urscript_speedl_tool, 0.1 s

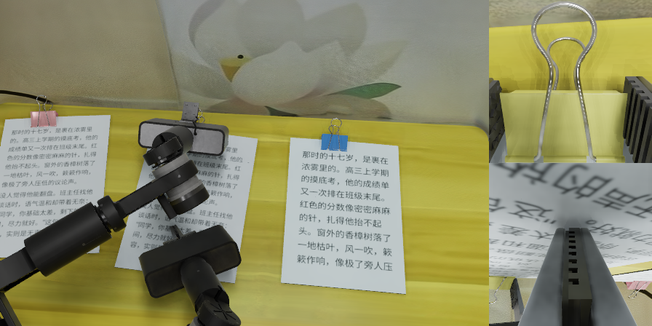R -118 922 437, -30 63 72, -92 0 -39, 0. L -95 919 656, 9 74 67, 99 0 -13, 49. Camera 941, 0 85 53, 100 0 0

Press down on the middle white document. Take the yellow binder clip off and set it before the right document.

speedl(in_tool([0.000, 0.000, 0.000, 0.00, 0.00, 0.00]), a=5) # right
rq_move(255) # right
speedl(in_tool([0.052, -0.005, 0.036, 0.00, 0.00, 0.00]), a=5) # left
rq_move(235) # left
